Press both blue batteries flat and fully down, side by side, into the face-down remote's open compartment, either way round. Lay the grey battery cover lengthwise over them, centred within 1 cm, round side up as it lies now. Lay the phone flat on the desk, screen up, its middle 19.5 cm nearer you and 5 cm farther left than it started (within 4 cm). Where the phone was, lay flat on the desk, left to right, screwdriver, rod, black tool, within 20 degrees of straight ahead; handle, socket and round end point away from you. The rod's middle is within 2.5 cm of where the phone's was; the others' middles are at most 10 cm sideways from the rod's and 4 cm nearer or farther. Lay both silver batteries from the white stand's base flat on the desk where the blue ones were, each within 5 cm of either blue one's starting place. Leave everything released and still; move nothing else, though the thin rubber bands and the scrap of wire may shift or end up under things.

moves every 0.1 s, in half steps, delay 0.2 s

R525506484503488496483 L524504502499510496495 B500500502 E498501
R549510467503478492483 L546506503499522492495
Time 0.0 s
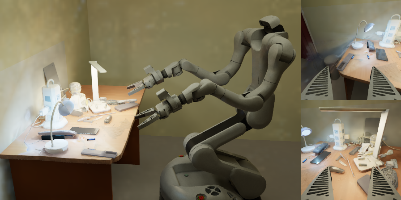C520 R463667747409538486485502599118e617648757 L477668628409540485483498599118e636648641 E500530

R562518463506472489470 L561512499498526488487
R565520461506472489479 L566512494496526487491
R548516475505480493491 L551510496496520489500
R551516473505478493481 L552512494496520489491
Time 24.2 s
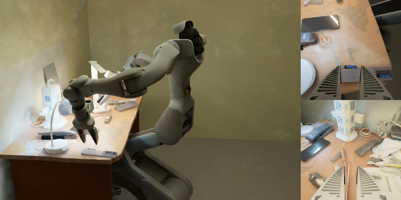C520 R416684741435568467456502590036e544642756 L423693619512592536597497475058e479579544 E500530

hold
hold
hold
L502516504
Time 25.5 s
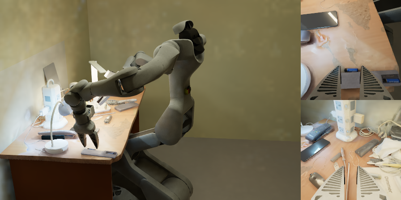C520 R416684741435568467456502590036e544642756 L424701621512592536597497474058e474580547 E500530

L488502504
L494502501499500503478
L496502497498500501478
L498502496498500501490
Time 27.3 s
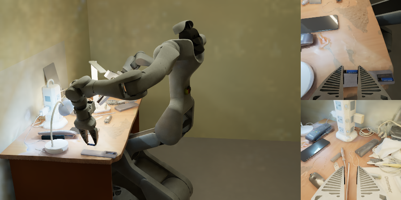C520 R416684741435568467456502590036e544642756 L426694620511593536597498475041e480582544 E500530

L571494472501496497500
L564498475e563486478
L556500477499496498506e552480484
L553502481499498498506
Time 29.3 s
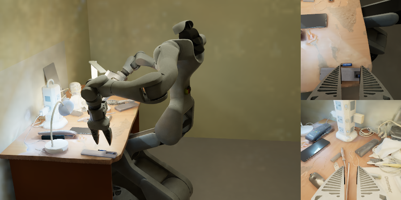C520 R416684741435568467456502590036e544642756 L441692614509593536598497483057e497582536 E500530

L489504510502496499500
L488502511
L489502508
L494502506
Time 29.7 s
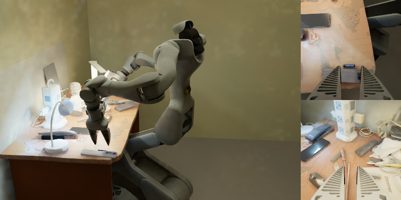C520 R416684741435568467456502590036e544642756 L439693616508593537599498484059e495583537 E500530

hold
L502500504
hold
hold
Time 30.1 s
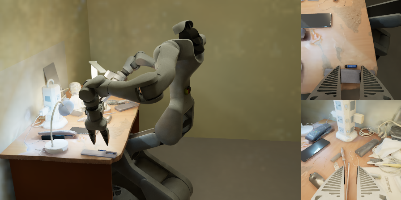C520 R416684741435568467456502590036e544642756 L437693616508593537599498485059e494583537 E500530

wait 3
L500516504
L502528508500498500500
L502526508
L499520507
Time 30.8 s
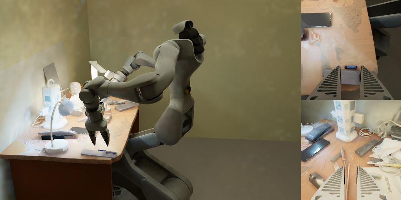C520 R416684741435568467456502590036e544642756 L438695617508592537599497485059e493583538 E500530

L498514505
L499512503
L499512503
L500512504
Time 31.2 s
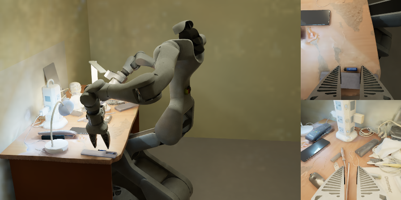C520 R416684741435568467456502590036e544642756 L438699618508592537599497486059e491584538 E500530

L501510506
L501508506
L500508504
L500504504500500500478
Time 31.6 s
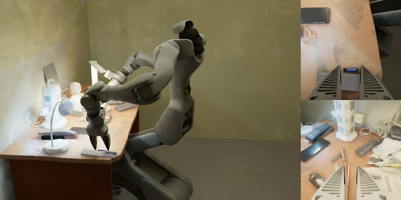C520 R416684741435568467456502590036e544642756 L438702619508593537599497486059e490584539 E500530

L499500503500500500478
L501498502500500500490
L501500502
hold
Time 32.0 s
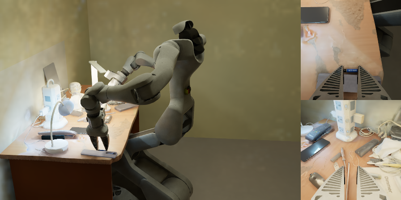C520 R416684741435568467456502590036e544642756 L438703619508593537599497486041e489584539 E500530

hold
L500500500500500500506
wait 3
L500502500500500500514
L500502500500500500509
L500502500500500500491
L500502500500500500487
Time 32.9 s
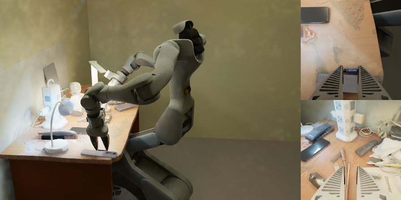C520 R416684741435568467456502590036e544642756 L438703619508593537599497486047e489584539 E500530

L500502500500500500494
L500500500500500500495
L500500500500500500495
L500502500500500500495
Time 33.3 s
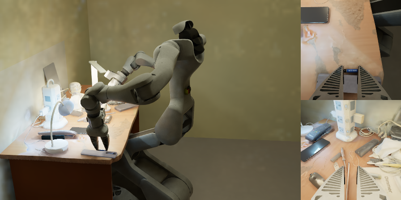C520 R416684741435568467456502590036e544642756 L438703619508593537599497486041e489584539 E500530

L500502500500500500505
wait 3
L502476499
L502452499
L520446487
L539454475500502500500
L548474466500504500500
L544490468
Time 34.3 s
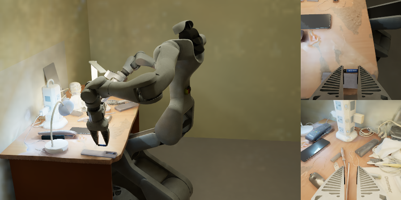C520 R416684741435568467456502590036e544642756 L439694618508592538599498486041e494583538 E500530

L537496471499504498500
L529496478
L522496482
L514504488498504501500
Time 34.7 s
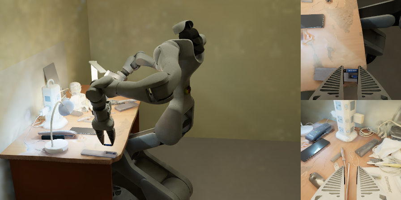C520 R416684741435568467456502590036e544642756 L447691613509592538599497484041e504582535 E500530

L509510491
L508512494
L505512493
L502512492
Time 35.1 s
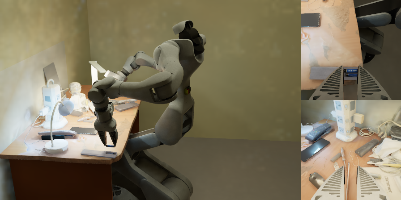C520 R416684741435568467456502590036e544642756 L450692611510592537598497482041e507582534 E500530

L502512492
L502508495
L500504496
L500502496
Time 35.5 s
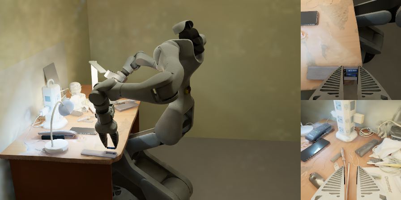C520 R416684741435568467456502590036e544642756 L451694610510592537598497482041e507582534 E500530

L500502496
hold
hold
hold
hold
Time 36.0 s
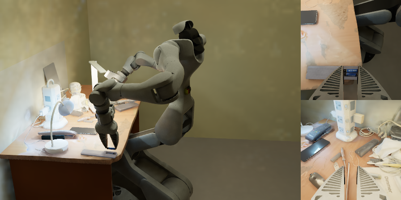C520 R416684741435568467456502590036e544642756 L451695610510592537598497482041e507582534 E500530

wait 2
L499504498
L499510498
L498510496
L497510499
L497512499
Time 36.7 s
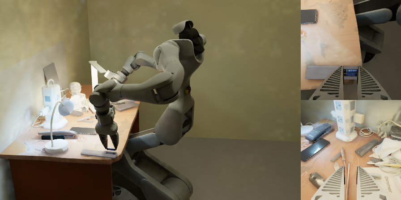C520 R416684741435568467456502590036e544642756 L451696609510593537598497482041e507582534 E500530

L497506499501502502515e503512501
L497502499501502502515e504510500
L498498501500500500511
hold
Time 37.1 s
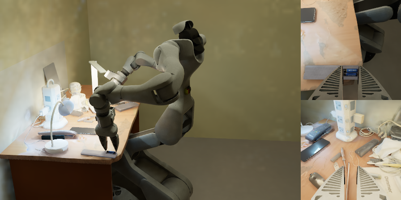C520 R416684741435568467456502590036e544642756 L451698609509593537598498481049e507583534 E500530

hold
hold
hold
hold
hold
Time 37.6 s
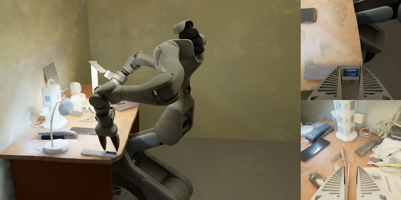C520 R416684741435568467456502590036e544642756 L451697609509593537598498481055e507584534 E500530

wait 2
L500494500506500499500
L500488500510500497500
L500490500514498497495
L500496500519498497495
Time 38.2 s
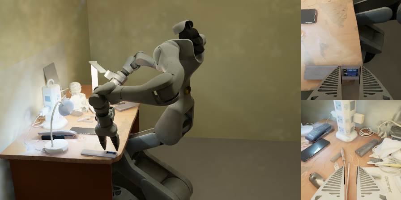C520 R416684741435568467456502590036e544642756 L451697609510592538598497481055e508584534 E500530

L500500500528500494488
L499500498535500493492
L494498497537500494488
L495498498537500494492e472512503
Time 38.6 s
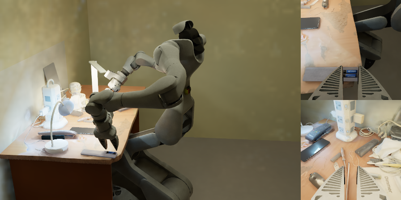C520 R416684741435568467456502590036e544642756 L451696609513584553598496481043e511587534 E500530

L492496498534498496490e457504505
L494500494529500496494
L497508495517500498500
L488508499e468488503
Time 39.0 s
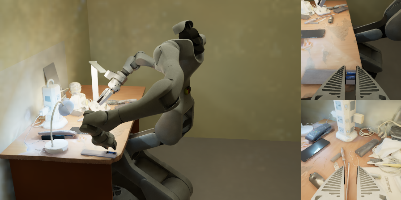C520 R416684741435568467456502590036e544642756 L452695609517567572598496480028e506590535 E500530

L495506503e470474502
L505512497
L504512498
L500512500
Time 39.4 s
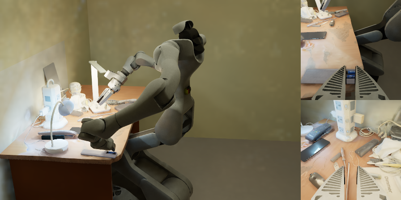C520 R416684741435568467456502590036e544642756 L450696609517564575598497480026e501590536 E500530

L500514500e480492504
L498508501e483490502
L502504499
L504504498
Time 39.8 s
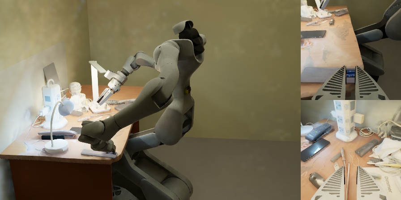C520 R416684741435568467456502590036e544642756 L450698609517563575598497480026e499589537 E500530

L504504498
L504502498
L504502498
L504502498
L504504498
L504504498
L504502498
L503502496
L503502496
L504502498
L503488496
L502474495497500499500
L501480493491500500500
L504494491487500500500
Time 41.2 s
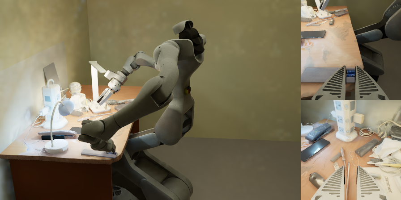C520 R416684741435568467456502590036e544642756 L450696609517564575598498480026e499587536 E500530

L505502488485500501500
L502500487486502503500e528494494
L502508492492500502500e523510497
L498510501
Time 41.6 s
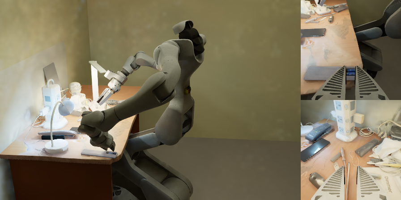C520 R416684741435568467456502590036e544642756 L450695607517571569598497479026e501584535 E500530

L498508501
L496508500
L497512499
L496514500
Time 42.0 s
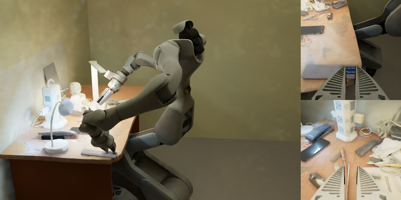C520 R416684741435568467456502590036e544642756 L451697606516572567598497480026e504585535 E500530

L496514500
L496506500
L497504499
L496504497
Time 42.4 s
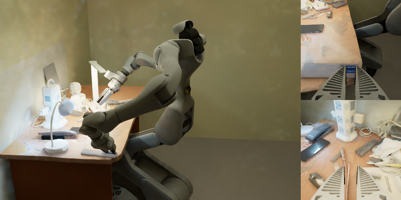C520 R416684741435568467456502590036e544642756 L451699607516572568598497480026e503586535 E500530

L496504497
L496504497
L498504496
L499504498
L499504498
L498504496
L498504496
L499504498
L499504498
L498504496
L493474504498496501500
L489444510500490500500
L486456534504476498516
L483482550506466499516e563518496
L475490556504462500521e569536498
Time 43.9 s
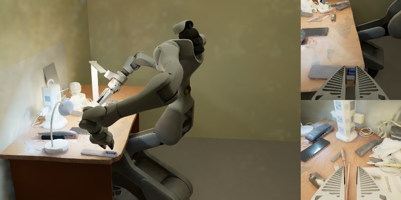C520 R416684741435568467456502590036e544642756 L448693609512572568599498485029e507584535 E500530

L466490556505462502515
L465492557506462503520
L470492559507462501514e555544509
L472492558507462501518e555554514
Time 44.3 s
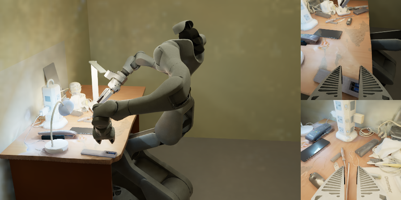C520 R416684741435568467456502590036e544642756 L442691620493570571599498511055e518589535 E500530

L462490556506460503513
L465492557506462503516
L468492560508462502511
L467492558506462503512
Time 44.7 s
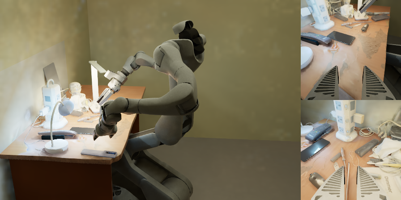C520 R416684741435568467456502590036e544642756 L435690632473567569593498538076e527597537 E500530

L467492558506462503508
L466492559506464503509e518588543
L463490558506464503507e514598552
L457488556506462506507
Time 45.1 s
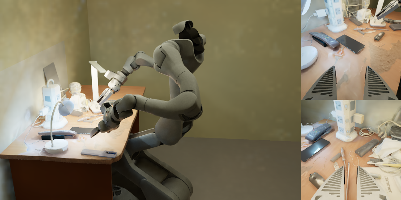C520 R416684741435568467456502590036e544642756 L428691645453564561577497563091e532612544 E500530

L459490556504462507505
L458490554504462507500
L457490555505462509500
L456492553505460509500
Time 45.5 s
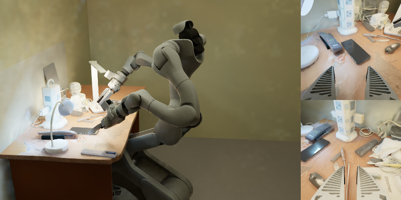C520 R416684741435568467456502590036e544642756 L422691655438561549560497580096e533629555 E500530

L460496548504462507500
L472494528504476503500
L475494525504480503500
L478500527502478504500
